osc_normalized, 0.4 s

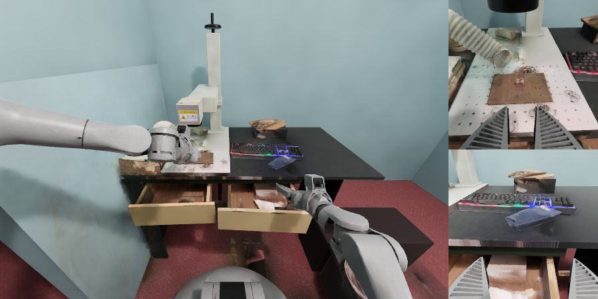R 424 -270 8, 91 0 -41, 0 -100 0, 119. L 512 171 105, 79 -4 -62, -5 -100 0, 38. Base. Camera -120 26 510, 87 0 -50, 0 -100 0

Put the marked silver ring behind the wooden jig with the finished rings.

[0.000, 0.000, 0.000, 0.000, 0.000, 0.000, -0.98, 0.123, 0.017, -0.098, -0.001, -0.040, 0.009, 0.33, 0.000, 0.000, 0.000]
